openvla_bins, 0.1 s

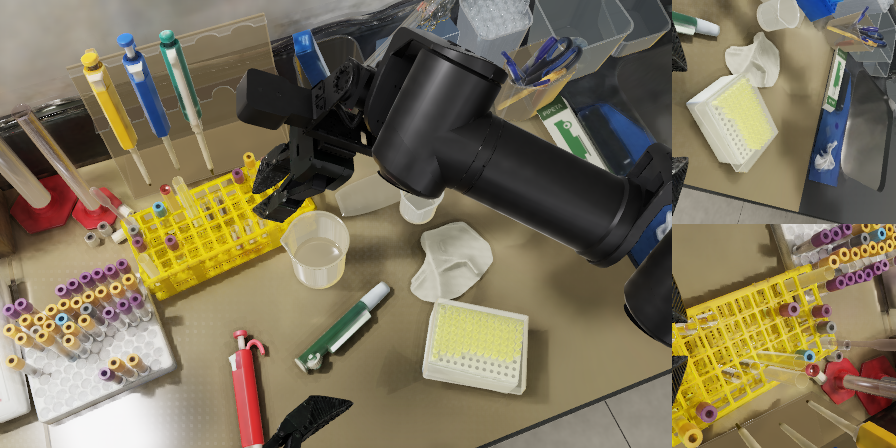R -98 -32 797, -58 38 72, -6 -90 43, 24. L 35 202 604, 60 -28 75, 69 65 -31, 60. Camera 832, 0 -43 -90

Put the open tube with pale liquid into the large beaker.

128 129 129 128 128 128 64 128 128 128 128 128 128 161
